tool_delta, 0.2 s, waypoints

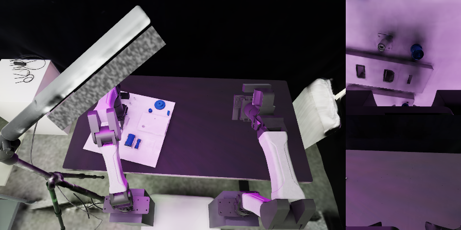R 282 759 440, 0 66 75, 100 0 -1, 73. L -296 968 476, -2 98 -18, 100 1 -6, 28. Camera 998, -2 87 50, 100 2 0

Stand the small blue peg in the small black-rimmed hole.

R500500500500500500500 L500500500500500500472
